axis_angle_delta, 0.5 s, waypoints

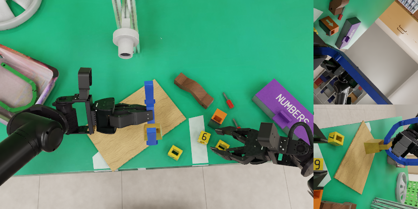R 400 -174 92, 30 83 -47, 93 -35 -3, 47. L 467 16 160, 1 -100 0, -71 -1 70, 12. Camera 207 4 978, 33 -1 -94, -4 -100 0

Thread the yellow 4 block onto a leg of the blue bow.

right position: -1.8 -3.9 -2.2; rotation: -0.65 0.24 -0.72 10.3; gripper: 4.7
left position: -0.1 0.1 0.0; rotation: -0.13 -0.86 -0.49 0.3; gripper: 0.0
